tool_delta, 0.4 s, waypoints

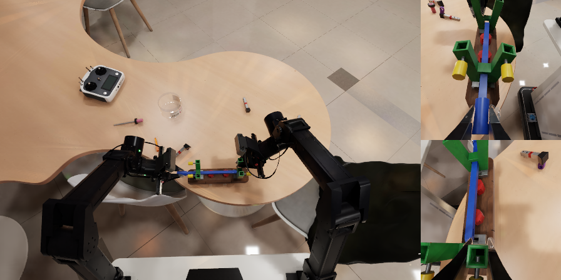R 99 768 322, -71 68 -17, -1 24 97, 16. L -109 785 292, 86 52 2, 4 -2 -100, 16. Camera 877, -1 88 48, 100 1 0

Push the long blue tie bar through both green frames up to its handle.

R500500500500500500485 L503500505500500500485
